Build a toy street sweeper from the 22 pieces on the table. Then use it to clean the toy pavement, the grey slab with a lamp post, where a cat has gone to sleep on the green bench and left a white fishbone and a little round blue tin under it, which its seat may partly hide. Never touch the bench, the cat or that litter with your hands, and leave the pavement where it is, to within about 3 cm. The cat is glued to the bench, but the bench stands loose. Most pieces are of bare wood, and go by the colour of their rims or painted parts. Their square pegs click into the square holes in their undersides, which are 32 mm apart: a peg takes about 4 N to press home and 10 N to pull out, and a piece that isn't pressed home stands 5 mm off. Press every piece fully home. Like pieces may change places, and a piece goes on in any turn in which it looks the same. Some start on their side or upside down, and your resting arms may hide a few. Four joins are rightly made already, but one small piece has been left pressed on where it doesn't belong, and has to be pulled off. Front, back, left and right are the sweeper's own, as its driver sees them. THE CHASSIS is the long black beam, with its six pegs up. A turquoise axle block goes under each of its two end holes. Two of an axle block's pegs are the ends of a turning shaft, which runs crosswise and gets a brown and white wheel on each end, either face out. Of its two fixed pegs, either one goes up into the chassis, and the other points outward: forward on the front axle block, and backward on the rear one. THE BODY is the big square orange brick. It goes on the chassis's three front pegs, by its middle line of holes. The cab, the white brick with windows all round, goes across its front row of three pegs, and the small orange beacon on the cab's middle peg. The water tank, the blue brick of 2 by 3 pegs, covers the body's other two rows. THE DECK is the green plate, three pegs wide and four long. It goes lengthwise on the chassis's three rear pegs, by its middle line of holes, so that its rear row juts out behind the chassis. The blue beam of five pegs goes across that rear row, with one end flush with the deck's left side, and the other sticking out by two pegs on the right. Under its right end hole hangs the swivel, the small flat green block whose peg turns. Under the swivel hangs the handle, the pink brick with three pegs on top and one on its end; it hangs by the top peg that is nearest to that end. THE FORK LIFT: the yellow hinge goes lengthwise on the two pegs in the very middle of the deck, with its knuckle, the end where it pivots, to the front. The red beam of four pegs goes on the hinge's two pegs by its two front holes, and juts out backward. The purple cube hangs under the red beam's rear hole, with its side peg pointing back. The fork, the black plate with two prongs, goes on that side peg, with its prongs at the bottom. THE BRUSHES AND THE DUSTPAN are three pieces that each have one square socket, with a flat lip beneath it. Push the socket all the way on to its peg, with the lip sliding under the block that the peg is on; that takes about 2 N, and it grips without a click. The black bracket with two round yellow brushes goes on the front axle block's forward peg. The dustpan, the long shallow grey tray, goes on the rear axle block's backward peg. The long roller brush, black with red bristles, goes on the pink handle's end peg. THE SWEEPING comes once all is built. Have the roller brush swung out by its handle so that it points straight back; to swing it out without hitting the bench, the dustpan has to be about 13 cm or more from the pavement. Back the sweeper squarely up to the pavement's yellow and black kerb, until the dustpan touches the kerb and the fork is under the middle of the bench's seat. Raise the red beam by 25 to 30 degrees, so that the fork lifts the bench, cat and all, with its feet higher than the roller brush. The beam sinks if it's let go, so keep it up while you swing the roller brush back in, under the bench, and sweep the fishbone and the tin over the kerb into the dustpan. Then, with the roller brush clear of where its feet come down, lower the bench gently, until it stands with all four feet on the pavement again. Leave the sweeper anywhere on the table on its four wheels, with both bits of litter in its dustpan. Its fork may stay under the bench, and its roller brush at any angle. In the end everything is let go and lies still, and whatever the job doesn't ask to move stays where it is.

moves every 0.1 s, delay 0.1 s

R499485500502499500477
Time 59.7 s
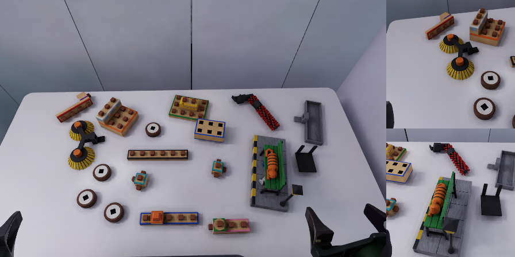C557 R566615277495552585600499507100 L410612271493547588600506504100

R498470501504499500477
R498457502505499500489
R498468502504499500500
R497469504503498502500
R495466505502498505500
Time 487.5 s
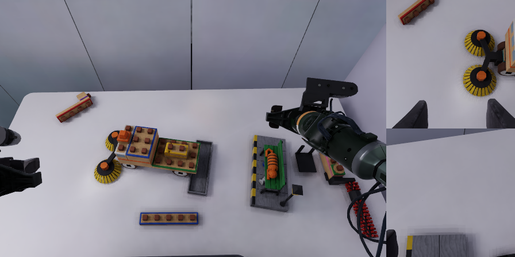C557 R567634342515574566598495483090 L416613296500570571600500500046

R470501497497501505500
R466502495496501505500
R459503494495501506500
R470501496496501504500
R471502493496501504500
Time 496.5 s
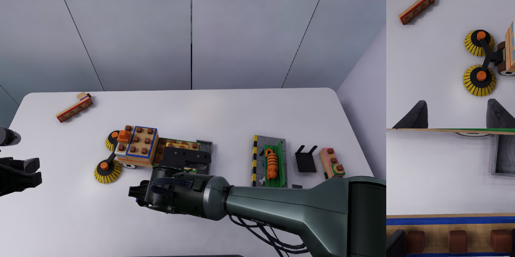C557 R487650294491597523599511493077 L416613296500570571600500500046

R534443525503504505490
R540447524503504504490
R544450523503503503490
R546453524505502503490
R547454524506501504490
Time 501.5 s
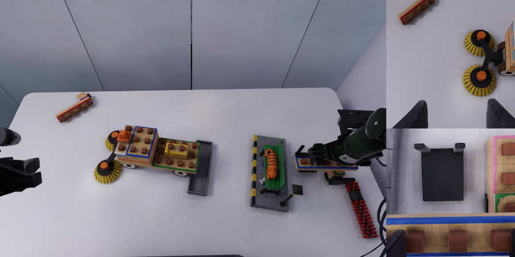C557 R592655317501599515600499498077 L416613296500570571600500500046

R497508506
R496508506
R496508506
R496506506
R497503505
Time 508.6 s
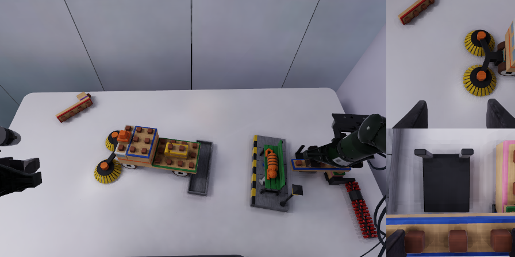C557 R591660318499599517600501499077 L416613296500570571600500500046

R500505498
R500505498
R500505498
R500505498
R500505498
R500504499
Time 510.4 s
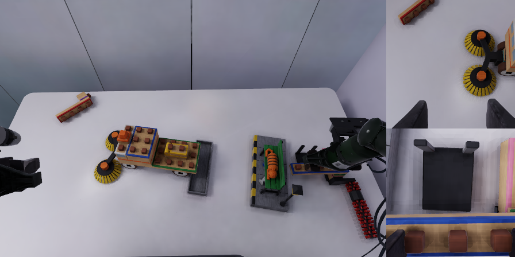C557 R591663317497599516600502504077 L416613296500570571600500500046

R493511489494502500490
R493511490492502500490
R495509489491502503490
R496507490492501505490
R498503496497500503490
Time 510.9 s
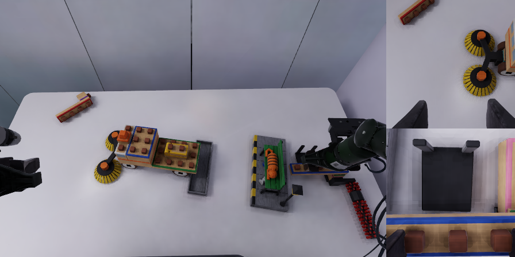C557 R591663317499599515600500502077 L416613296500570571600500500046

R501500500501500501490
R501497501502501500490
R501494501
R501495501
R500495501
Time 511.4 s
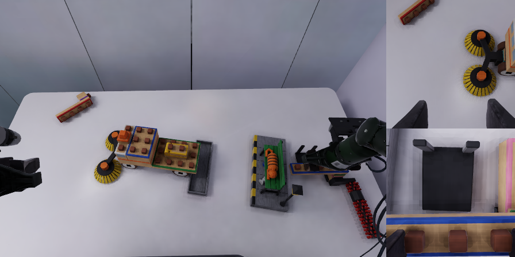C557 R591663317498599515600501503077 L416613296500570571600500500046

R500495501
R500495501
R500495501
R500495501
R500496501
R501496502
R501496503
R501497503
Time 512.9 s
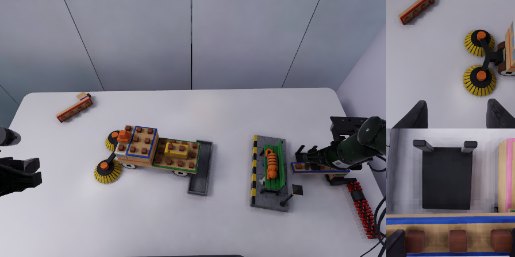C557 R591662317498599515600502502077 L416613296500570571600500500046

R498462502503498499490
R497454504504496498490
R491446508506491497490
R485440511508487496490
R476441512508482495490
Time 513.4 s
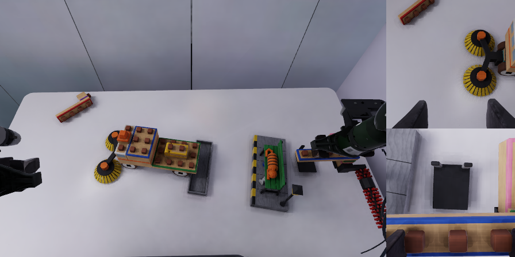C557 R589644321498597522600501505077 L416613296500570571600500500046

R470444513507478494490
R465453515505475495490
R462460516504475495490
R463470517504477495490
R464477518504479495490
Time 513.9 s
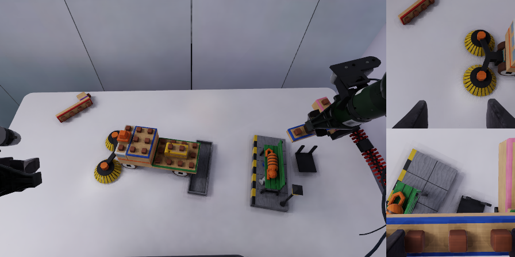C557 R576622328494595532594494533077 L416613296500570571600500500046

R472485517504482495490
R471490517503483495490
R468492518503482496490
R469494518503483496490
R466497517503483496490
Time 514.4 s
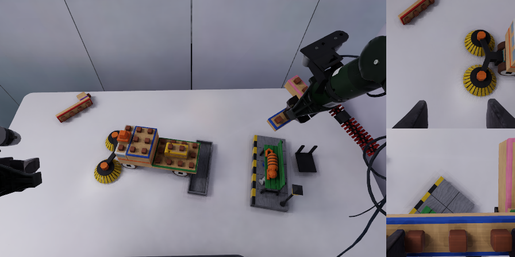C557 R561615335489593536583488554077 L416613296500570571600500500046

R463499516502483496490
R463501515502483496490
R462504514501483496490
R461508512500482496490
R462509510500483496490
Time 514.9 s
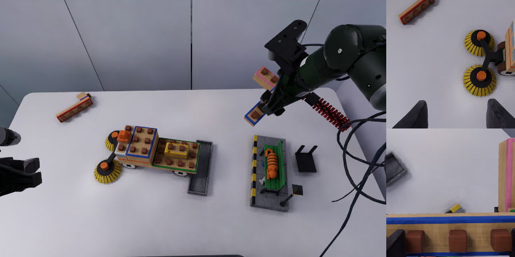C557 R546614340483592536569485571077 L416613296500570571600500500046

R474508507500488497490
R479508504500490497490
R481509504500491497490
R481509503500491497490
R482509503500491497490
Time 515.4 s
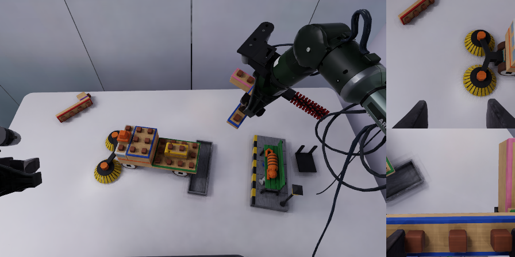C557 R535617341480593532558485580077 L416613296500570571600500500046

R486508504500493498490
R489506504500494498490
R490506504500495498490
R490505503500495498490
R491506502500495498490
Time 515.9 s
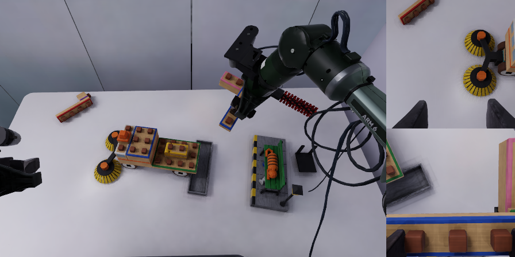C557 R530619342479593529552485584077 L416613296500570571600500500046

R491506502500495498490
R494505502500495498490
R496503502501496498490
R498503502501497498490
R499503502
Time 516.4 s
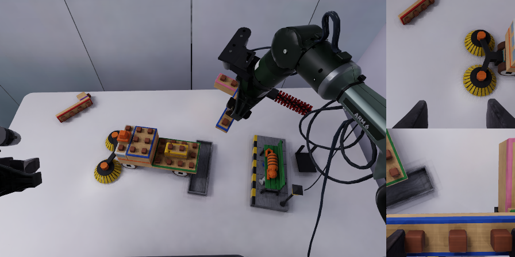C557 R527620342479594528549485586077 L416613296500570571600500500046

R499502502
R499502502
R499502502
R499501502
hold
hold
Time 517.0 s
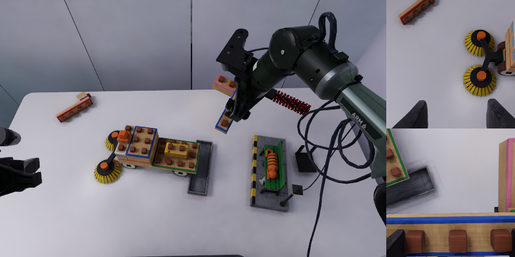C557 R527621342479594528547485587077 L416613296500570571600500500046

hold
hold
hold
L508501506497497492460
L516502513495494485460
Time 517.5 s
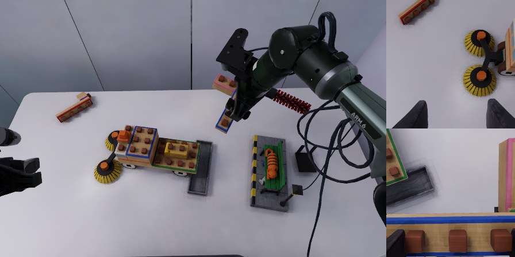C557 R527621342479594528547484587077 L417613296500570571600499500038

L523502519493491480470
L526501521493490477490
L528501522492489477500
L529501522492489477500
L529502522491488478500
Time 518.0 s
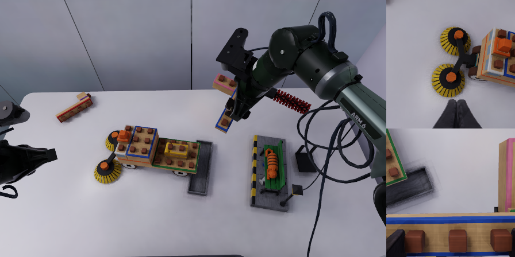C557 R527621342479594528547484587077 L426615302511576564596475513000

L529503522491488479500
L529504521490488479500
L529504521489487480500
L529505521489487480500
L529507520488486480500
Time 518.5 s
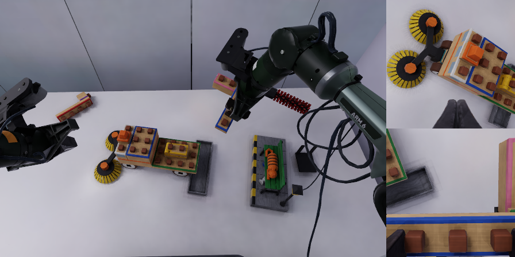C557 R527621342479594528547484587077 L439619310524582553580453536000

L530507520488486481500
L530508519488486482500
L530509519487486483500
L529509518487486483500
L530510518487485483500
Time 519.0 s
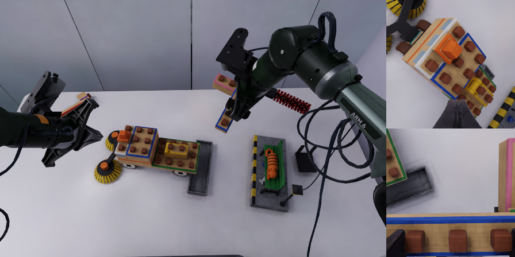C557 R527621342479594528547484587077 L449623316533584544561446557000

L530511517486485484500
R491512498497496499490 L527511515487486486500
R482524495495492498490 L524510513489488488500
R475533493493489497490 L521509512490489489500
R473537490492487497490 L521509511490489490500
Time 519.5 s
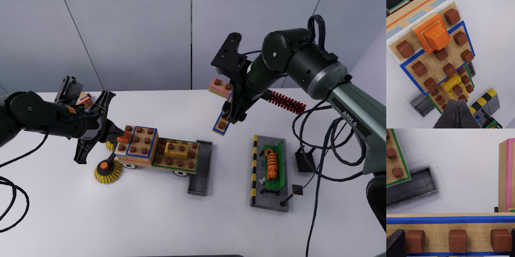C557 R524625342480595525542486589077 L460627322540584536539449577000

R474538488491487497490 L521509511490489490500
R474538486491487497490 L521510510490489490500
R475537484491488497490 L520510510490489491500
R477534483492489498490 L518510509490490492500
R481529484493491498490 L516508508492491493500
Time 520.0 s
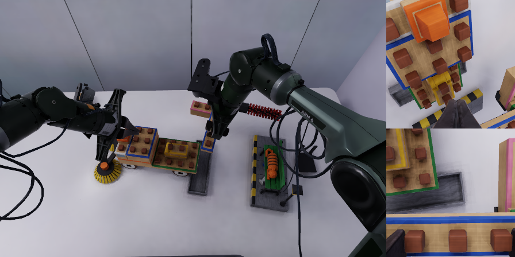C557 R514639338482598512525493597077 L468632325545584530522457588000

R485525486493492499490 L514507506493493494500
R491516489495495500490 L510503504496495495500
R492514492496497500490 L507505504497497497500
R492512494497499500490 L506507504498498497500
R492513494 L506509503498498498500
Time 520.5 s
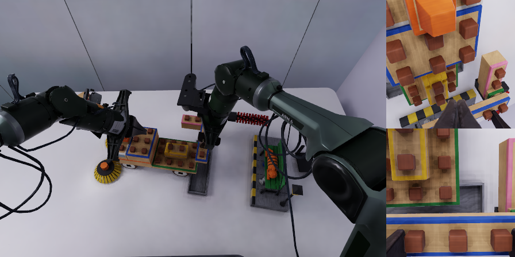C557 R509647334483598505516497599077 L471635327548584527513463592000

R493512494 L505509502499498498500
R495510495 L504509501
R496511495497501500490 L504510500499499498500
R496511494497500500490 L504511500498499498500
R496511494496500500490 L504511499
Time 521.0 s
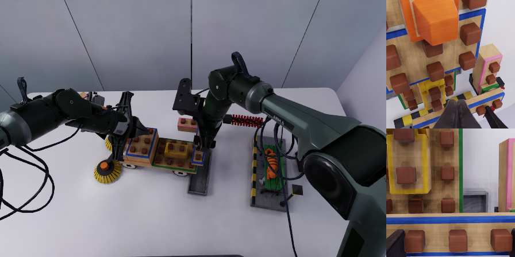C557 R506651334484599505514497599077 L473637328549583527510464593000

R497508494497501500490 L503508499
R498505494497501500490 L502505499
R499502494 L501504498
R500502495 L501503498
R500502495 L501503498
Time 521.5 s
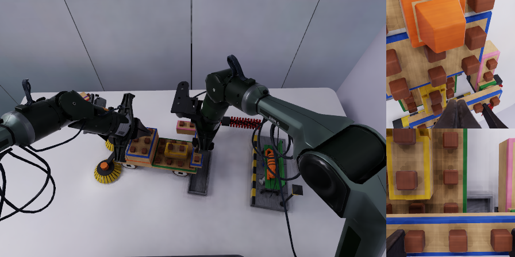C557 R506653334484599504514498599077 L473639329549583527509464593000

R500502495 L501503498
R500502495 L501503499
R500502495 L501502499
R501501496
R501500498
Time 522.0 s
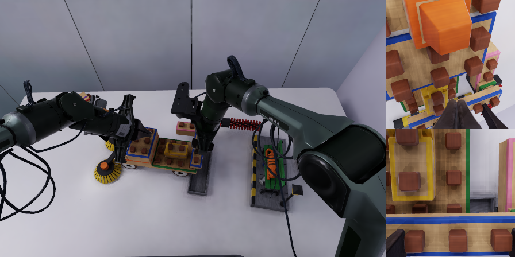C557 R505653333484599503514499599077 L474640328550583526509465593000

hold
hold
hold
hold
hold
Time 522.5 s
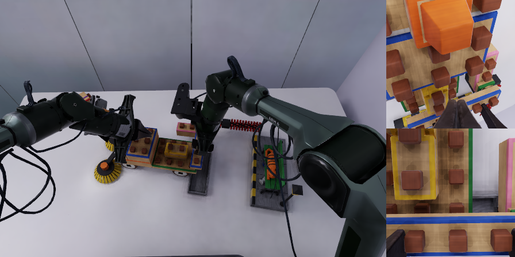C557 R506653333484599502515500599077 L474640328550583526509465593000

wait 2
L500505501
L500509501
L500509501
L500508501
L500507501
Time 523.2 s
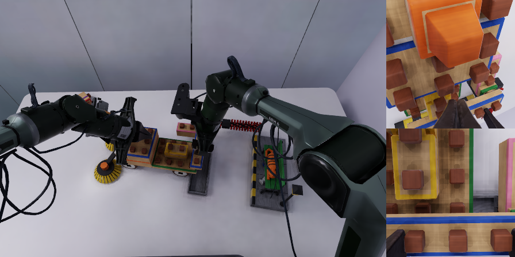C557 R506653333484599502514500599077 L474642328550583526509465593000

L499507499499500500500
L499507498498501501500
L498506497
L498507496497501501500
L498507496497501501500
L498507496
L498507496
L498507496
L498507497
L498506497
L498506497
L498506498
L497506498
R497500501 L497506497
R494501501 L498506497
R491501502 L498506497
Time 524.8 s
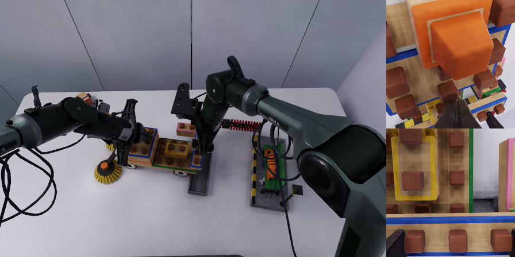C557 R505653333484599502515500599077 L474644328550583526509466593000

R489503501499500501490 L498506497
R492504500 L497506497
R495504500 L497506497
R497504499 L498506497
R497503499 L498506497
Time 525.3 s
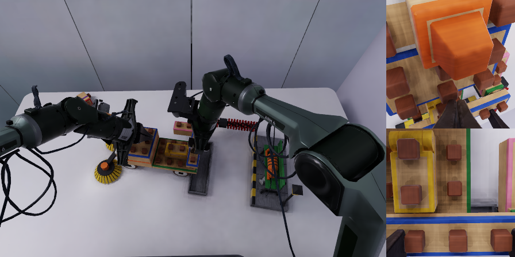C557 R503653334483598502515500599077 L474644328550583526509465593000

R497503499 L498506497
R498503499 L497506498
R498503499 L497506498
L497506497
L498506497
L498506497
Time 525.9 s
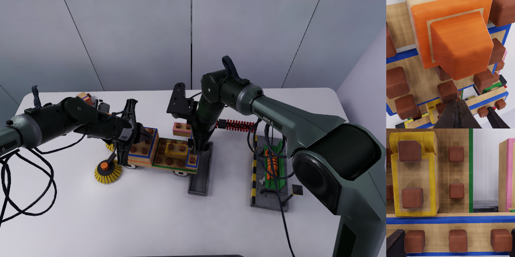C557 R503654333483599502515501599077 L474644328550583526509465593000

L498506497
L497506497
L497506498
R500500500 L497506498
R499501500 L498506497
L498506497
R500502500 L498506497
L498506497
R500502501 L498506497
R501503501 L497506497
R501504501 L497506498
R500504501 L497506498
R501505501 L498506497
R501506500 L498506497
R501505500 L498506497
R501505500 L498506497
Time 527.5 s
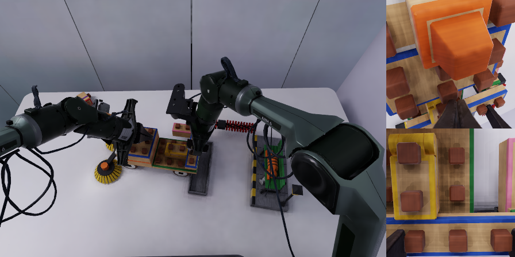C557 R502655333483599501515501599077 L474644328550583526509465593000

R501504500 L497506497
R501503500 L497506498
R501503500 L497506498
R501503500 L498506497
R501503500 L498506497
R501502500 L498506497
L497506498
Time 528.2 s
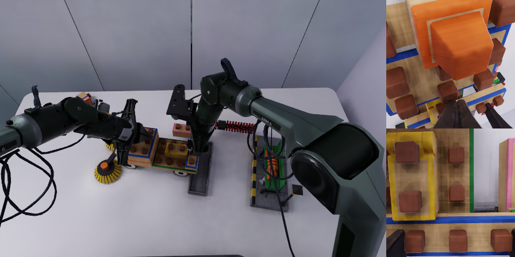C557 R502655333483599502515501599077 L474644328550583526509465593000

L497506498
L498506497
L498506497
R503510497499500498490 L498506497
R505520495497499497490 L497506498
R509528491495498495490 L497506498
R513534487492498492490 L498506497
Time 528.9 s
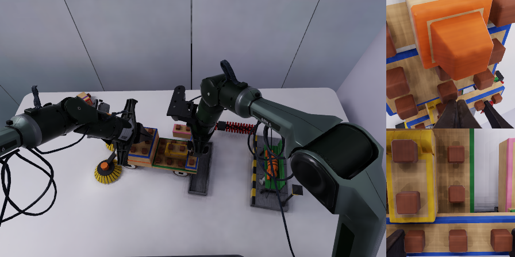C557 R502656333483598502515501599077 L474644328550583526509466593000

R515538484492498492490 L498506497
R517541482491497493490 L498506497
R516538482492497491490 L497506498
R513535483493497489490 L497506498
R513533485491498489490 L497506498
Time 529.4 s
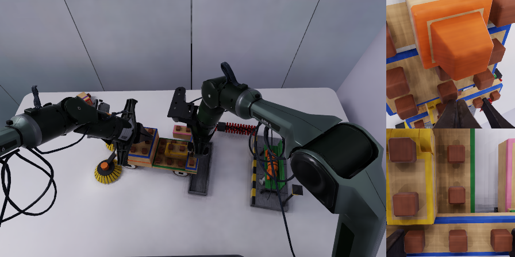C557 R502658333482598502515500599077 L474644328550583525509466593000

R513533487490498489490 L498506497
R514535486489498491490 L498506497
R515535486490498493490 L498506497
R508517491495499497490 L498506497
R501500497500500500490 L499506497
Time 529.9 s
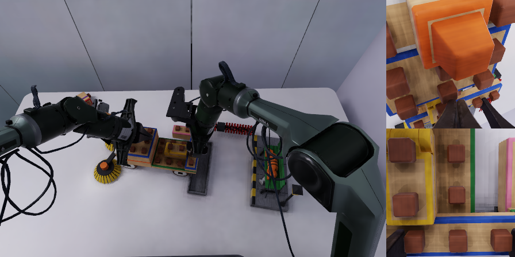C557 R502658334483599501515501599077 L474644328550583526509466593000

R501497498 L499506497
R500493499500500500490 L498506497
R501494499 L499506497
R501495499 L499506497
R501495499 L499506497
R501495499 L499506497
R502495499 L499506497
R501495499 L499506497
R501495500 L499506497
R500495500 L499506497
R501496500 L498506497
R500496500501500500515 L498506497
R500496500501500500515 L499506497
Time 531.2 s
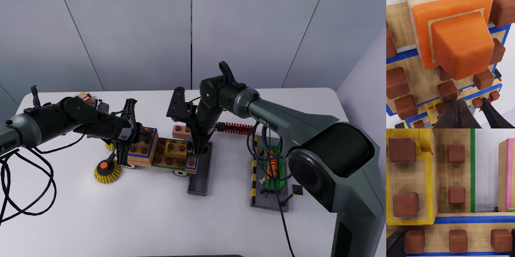C557 R502658333483599501515501599077 L474644328550583526509466593000

R500496500501500500513 L498506497
R500503501 L498506497
R501509500 L498506497
R501509500 L498506497
R500509500 L498506497
R503497499 L498494497
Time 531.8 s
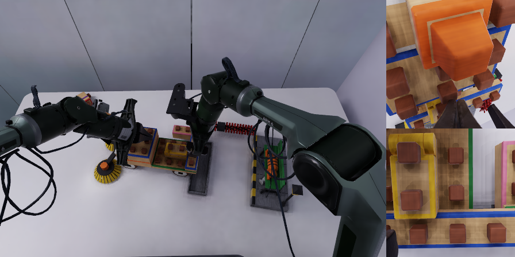C557 R502655333482598502515500599090 L474644328550583525509466594000

R505483498 L498483497
R507467500501501501500 L496474503502503502500
R508454504504502502500 L494465511507506502500
R513450508507506503475 L492465519512509502540
R518452511509510503475 L490468522514510503540
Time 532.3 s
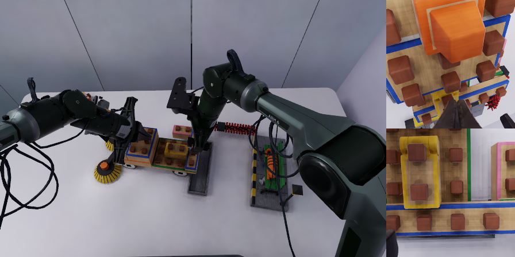C557 R503647333481598504516499599085 L473640327549585521515468594006

R522454512509512502487 L488474522514511504530
R528460510508514501500 L487478522514512504510
R534464508507515500500 L486482523514513505500
R534470506506515499500 L487486521513513505500
R539477503505516498500 L486487522513513505500
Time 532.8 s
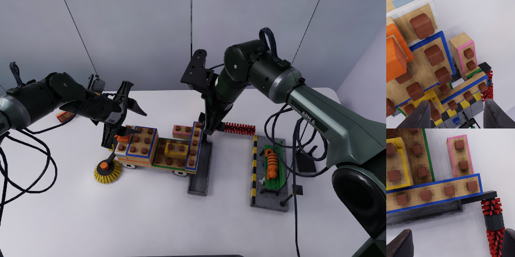C557 R512630339480596519533488594066 L468635335548584526531456584041

R542481501504517497500 L485487523513514506500
R538485501503515497500 L487487520512512505500
R539486502505516497500 L485488521513512506500
R542486503506518497500 L483489522513514507500
R535489503505515498500 L485490519512511506500
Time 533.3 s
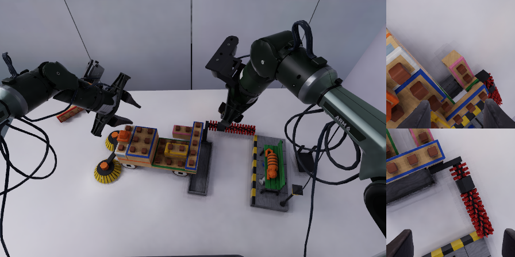C557 R527624340489595528552482583066 L462635342547584528549449571041

R536488506507516499500 L483490520512512507500
R539488507509517499500 L480491522513514507500
R532489506508514499500 L484491519511512506500
R535489506509515499500 L483492519512513507500
R538489506510516499500 L480492521513513507500
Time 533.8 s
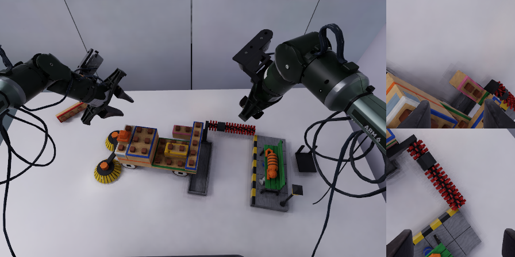C557 R541620342498593537569474568066 L455637349545584530564446555041

R532491505509513499500 L484491518512511506500
R535490504510514499500 L482492519512512507500
R539490504511516499500 L478493521512513508500
R533491503509513499500 L482492517511512507500
R536491502510514499500 L480494517511513507500
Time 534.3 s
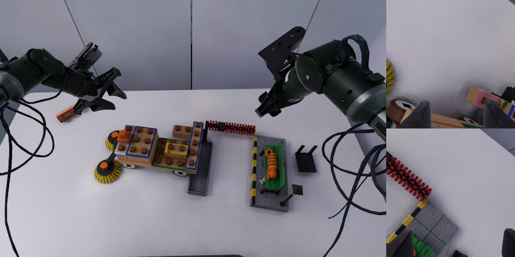C557 R555618344508588546580467549066 L447639355543584532577447536041

R539492501511515499500 L477495519512514508500
R533493501510513499500 L481494516511511507500
R536493500511513499500 L479495516511512507500
R539493499513514499500 L476496518512514508500
R533493499511512499500 L480494516510512507500
